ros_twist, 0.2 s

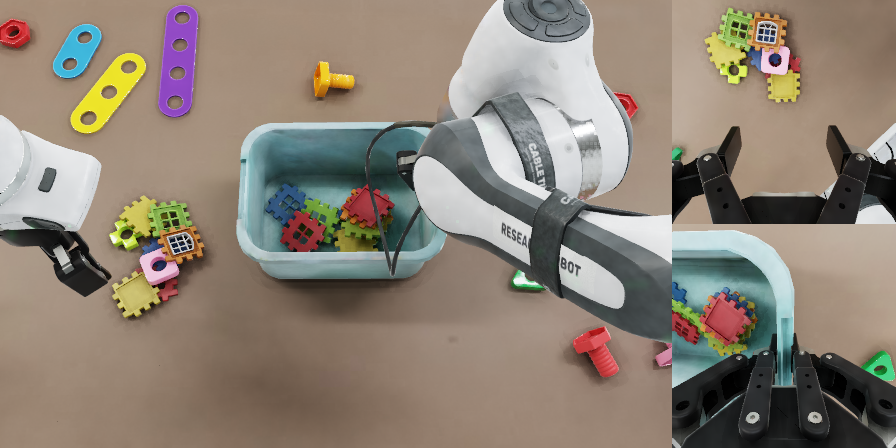R 507 -110 100, -1 12 -99, 6 -99 -12, 14. L 379 285 172, 1 -8 -100, -80 -60 5, 77. Camera 150 0 856, 38 2 -93, 6 -100 1

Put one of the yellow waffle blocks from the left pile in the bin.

right_twist: {linear: {x: 0.000, y: 0.000, z: 0.000}, angular: {x: 0.00, y: 0.00, z: 0.00}}
right_gripper: {position: 0.000}
left_twist: {linear: {x: -0.001, y: -0.014, z: -0.117}, angular: {x: 0.08, y: 0.01, z: 0.00}}
left_gripper: {position: 0.077}
